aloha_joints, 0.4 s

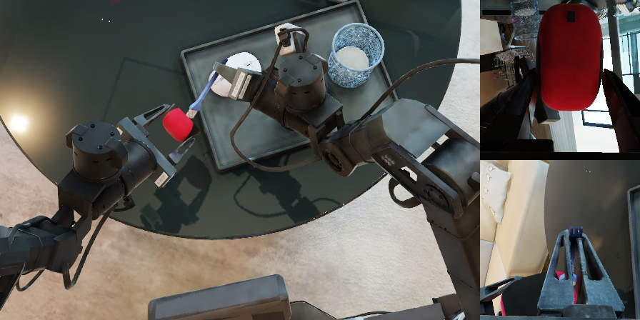R joints 30 124 -55 -55 8 51, 448 -45 196, 70 61 -37, 6 -57 -82, 6. L joints -32 110 -39 -47 -11 -156, 370 39 201, 54 -67 -51, 82 54 17, 55. Camera 100 -3 1081, 22 -4 -97, -20 -98 0
[-0.566, 1.912, -0.679, -0.822, -0.193, -2.718, 0.55, 0.523, 2.156, -0.953, -0.959, 0.141, 0.897, 0.06]

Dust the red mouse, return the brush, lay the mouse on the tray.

[-0.564, 1.914, -0.674, -0.830, -0.196, -2.714, 0.14, 0.520, 2.162, -0.950, -0.956, 0.133, 0.893, 0.00]
